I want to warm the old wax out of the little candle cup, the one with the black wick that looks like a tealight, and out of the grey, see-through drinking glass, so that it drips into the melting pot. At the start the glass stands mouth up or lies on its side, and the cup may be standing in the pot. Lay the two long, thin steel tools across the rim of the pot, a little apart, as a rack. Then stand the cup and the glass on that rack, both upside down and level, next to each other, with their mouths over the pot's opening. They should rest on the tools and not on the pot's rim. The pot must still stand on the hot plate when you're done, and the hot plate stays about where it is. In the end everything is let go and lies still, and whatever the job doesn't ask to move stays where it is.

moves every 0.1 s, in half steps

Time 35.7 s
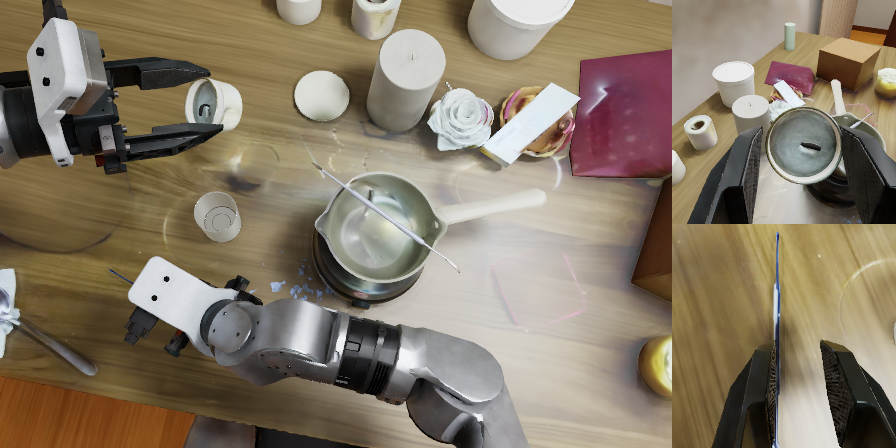C576 R467667269445577532549499587023e534624245 L486605301594522526526501403042e431605245

R480504494504502511500
R485500495502502508500
R489498496
R491496494
R491496494
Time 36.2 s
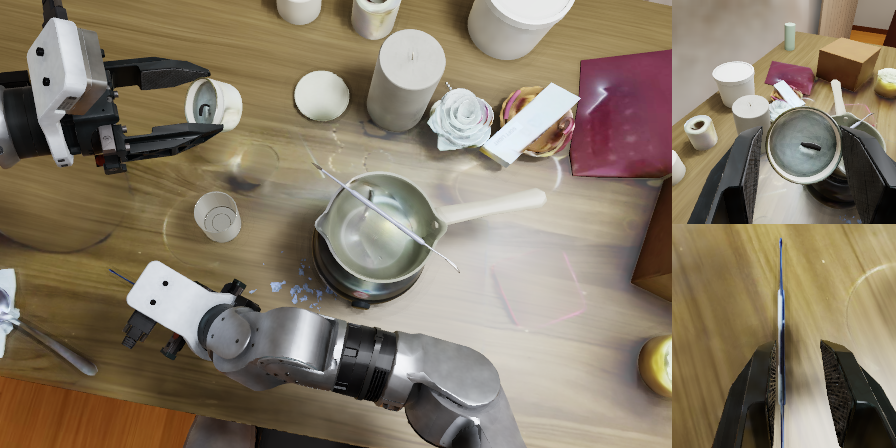C576 R466668269443575534550499586023e533625244 L486605301594522526526501403042e431605245

R493496495
R491496494
R493498495
R495498497
hold
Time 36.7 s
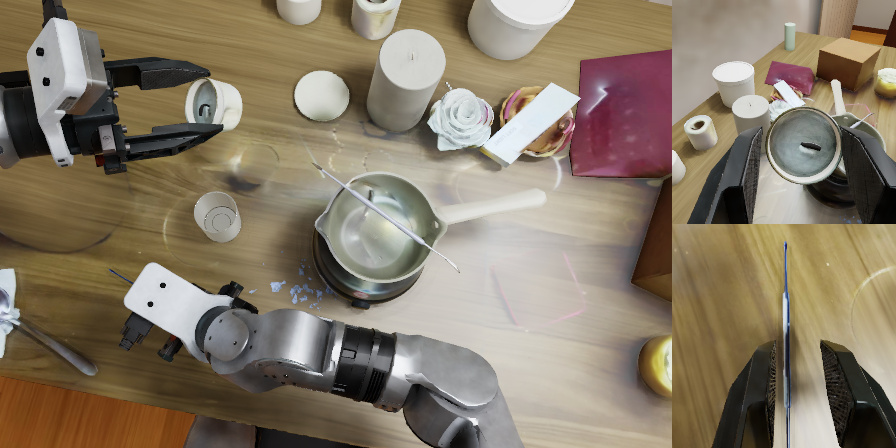C576 R465667268442575533550500586023e533626244 L486605301594522526526501403042e431605245

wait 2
R495512497
R493526493
R493538495
R495544497502498498500
R498536500
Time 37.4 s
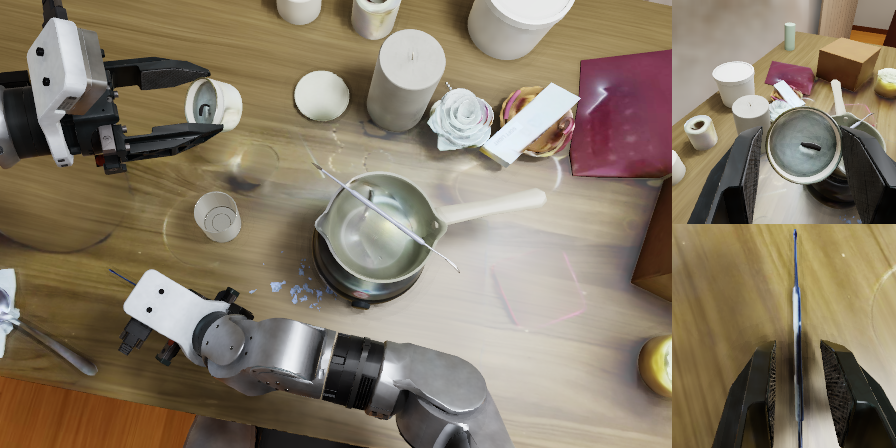C576 R463673267442574533550501586023e532627242 L486605301594522526526501403042e431605245

R498530500
R500520502
R500514500
R502510500502500500477
R504508499500500498477
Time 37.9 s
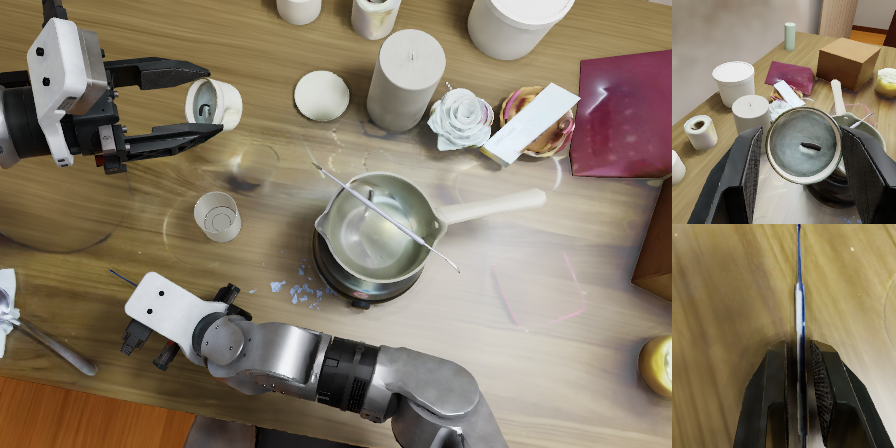C576 R462675267441573533550501587008e531628242 L486605301594522526526501403042e431605245

R506508499500498498489
R506508501
R508508500
R508508500
R513486502
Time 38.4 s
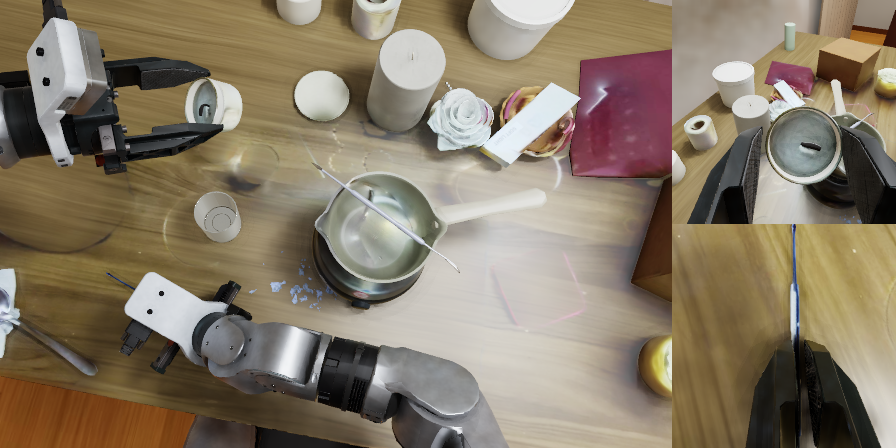C576 R462675267441573533549501587005e531628242 L486605301594522526526501403042e431605245

R517466503
R532434506497500496497
R535410503494498501497
R550402504492496502497
R558404505491496504497e554470518
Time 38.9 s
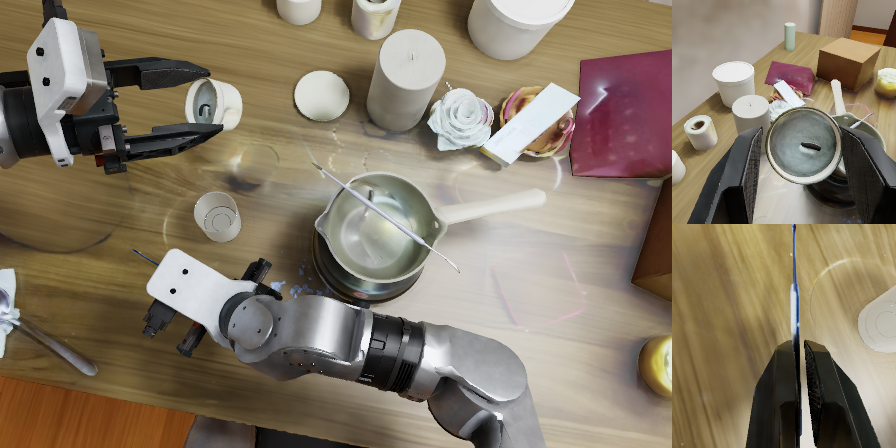C576 R473662272446576536550495586005e540622246 L486605301594522526526501403042e431605245

R566408505491496506497e559470511
R573412510493498504497
R578418511495498503497
R580422511495498505497
R573434510495496507497
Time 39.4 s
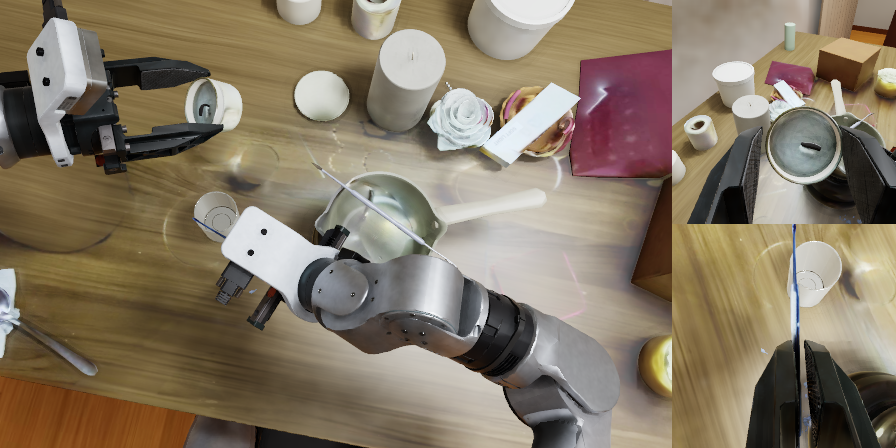C576 R493647278448577536552496585005e554614247 L486605301594522526526501403042e431605245

R565442508495496507497
R552450506495498507497
R557456511499500506497
R562460514501502506497
R563464520503502505497
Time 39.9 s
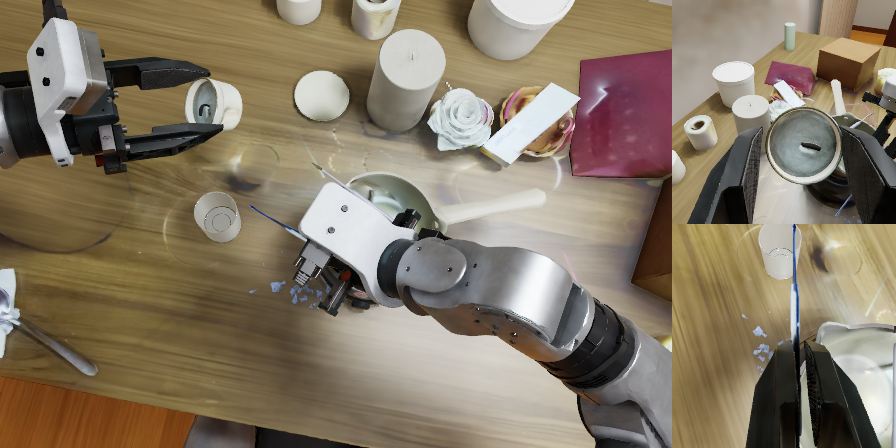C576 R506640279446578532552500586005e564608244 L486605301594522526526501403042e431605245

R538472517503502504497
R529480515505504505497
R529484513505504505497
R538486517505506507497e528486476
R529486515505504505497
